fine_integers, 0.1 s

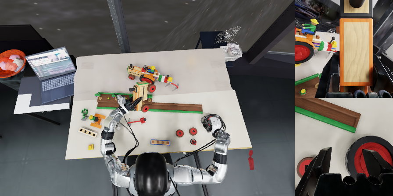R 275 -362 99, 69 12 -71, 25 -96 8, 48. L 408 58 227, 64 -77 5, -69 -55 47, 31. Camera 77 4 1031, 37 1 -93, -3 -100 -2
27498,-36213,9898,-28568,-4122,-11852,4818,40782,5789,22694,16679,-3227,13839,3110

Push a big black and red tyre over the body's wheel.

26345,-39228,9576,-29204,-1984,-11472,4742,40801,5645,22772,16600,-3159,13843,1756
